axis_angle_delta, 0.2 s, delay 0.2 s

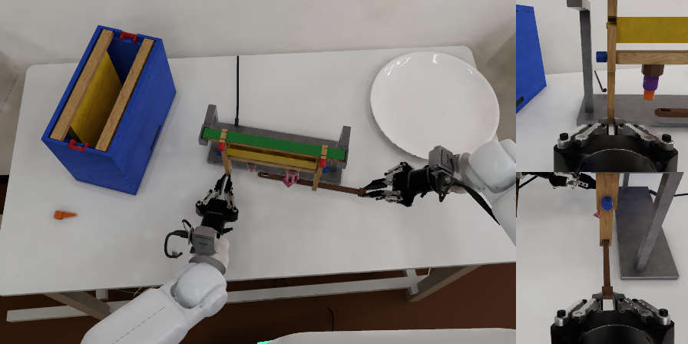R 508 -223 56, 14 63 -76, 98 -21 1, 16. L 555 86 48, 92 -19 -34, -20 -98 1, 10. Camera 108 26 1081, 40 -1 -91, -2 -100 0

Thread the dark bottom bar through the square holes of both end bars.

right position: 0.2 1.3 0.1; rotation: 0.30 -0.32 0.90 0.3; gripper: 0.0
left gripper: 0.0
